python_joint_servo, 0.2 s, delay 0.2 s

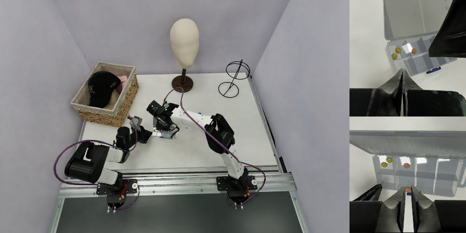R joints 53 124 103 -51 13 65, 294 78 55, 35 11 -93, -20 -96 -19, 9. L joints -16 83 9 54 23 -16, 283 145 40, 72 -61 -32, -50 -78 38, 0. Camera -170 16 945, 53 -1 -85, -3 -100 0
right.servo_j([0.919, 2.165, 1.798, -0.895, 0.222, 1.128])
right.gripper.move(0.009)
left.servo_j([-0.277, 1.443, 0.161, 0.934, 0.410, -0.271])
left.gripper.move(0.000)

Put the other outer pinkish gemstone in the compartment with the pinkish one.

right.servo_j([0.927, 2.179, 1.838, -0.847, 0.306, 1.228])
right.gripper.move(0.000)
left.servo_j([-0.271, 1.447, 0.162, 0.869, 0.396, -0.265])
